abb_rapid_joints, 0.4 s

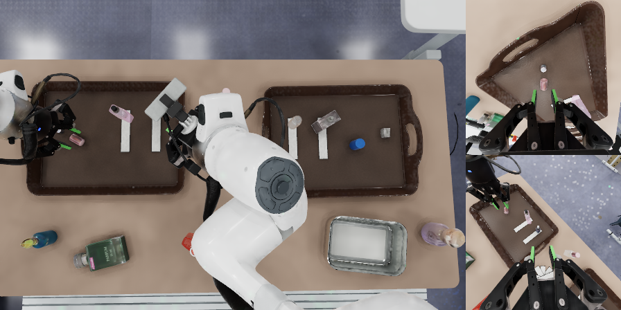R joints 30 22 12 -101 6 158 -18, 594 105 180, 39 50 -77, 79 -61 0, 38. L joints 58 30 -63 -113 18 123 -73, 586 383 56, -8 -15 -99, 87 -50 0, 38. Camera 465 13 854, 10 -3 -99, 0 -100 3
T_ROB_R: MoveAbsJ [29.6,22.0,12.0,-101.1,6.3,158.4,-17.5], vmax, fine, tool0;
T_ROB_R: g_MoveTo 38.0;
T_ROB_L: MoveAbsJ [58.1,29.7,-62.8,-112.6,18.3,122.5,-72.6], vmax, fine, tool0;
T_ROB_L: g_MoveTo 38.4;

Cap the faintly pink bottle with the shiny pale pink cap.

T_ROB_R: g_MoveTo 38.4;
T_ROB_L: MoveAbsJ [52.0,18.5,-58.7,-121.4,29.3,132.7,-84.7], vmax, fine, tool0;
